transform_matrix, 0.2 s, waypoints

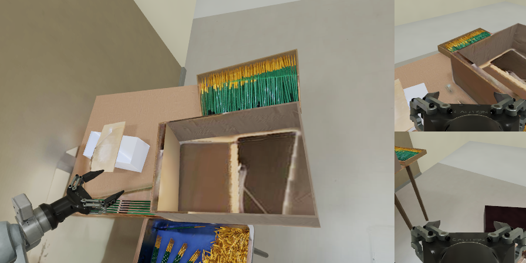R 294 -557 189, 69 41 -60, 50 -86 -2, 101. L 305 564 200, 70 -40 -60, -51 -86 -2, 101. Camera 153 3 858, 38 42 -83, 18 -91 -38
right matrix: 0.526 0.502 0.686 0.294 0.288 -0.865 0.412 -0.557 0.800 -0.019 -0.600 0.189; gripper: 0.101
left matrix: 0.503 -0.510 0.698 0.305 -0.319 -0.860 -0.398 0.564 0.803 -0.023 -0.595 0.200; gripper: 0.101

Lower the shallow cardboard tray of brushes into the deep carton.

right matrix: 0.510 0.545 0.666 0.306 0.320 -0.839 0.441 -0.535 0.798 -0.012 -0.602 0.185; gripper: 0.096
left matrix: 0.500 -0.524 0.690 0.324 -0.348 -0.851 -0.394 0.559 0.793 -0.044 -0.608 0.202; gripper: 0.093
